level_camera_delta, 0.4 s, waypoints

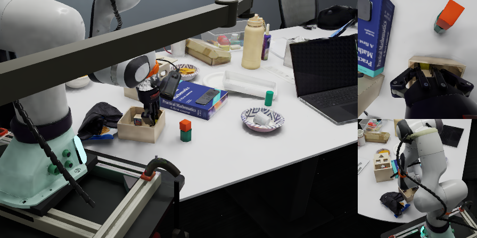R -85 643 1068, 11 98 15, -23 17 -96, 32. Camera 666, 0 50 86, 100 0 0

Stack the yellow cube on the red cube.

R478456481500500500468
